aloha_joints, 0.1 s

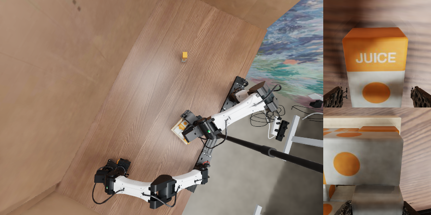R joints 59 103 82 -70 -1 77, 176 36 123, 0 4 -100, -32 -95 -4, 35. L joints 24 142 122 -69 0 18, 438 454 26, 0 0 -100, 11 -99 0, 61. Camera 366 72 964, 3 -6 -100, -90 -44 0
[0.425, 2.484, 2.130, -1.208, -0.002, 0.316, 0.67, 1.023, 1.791, 1.432, -1.216, -0.024, 1.342, 0.39]

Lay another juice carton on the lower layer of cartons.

[0.425, 2.491, 2.127, -1.211, -0.004, 0.307, 0.68, 1.025, 1.828, 1.435, -1.212, -0.019, 1.344, 0.27]
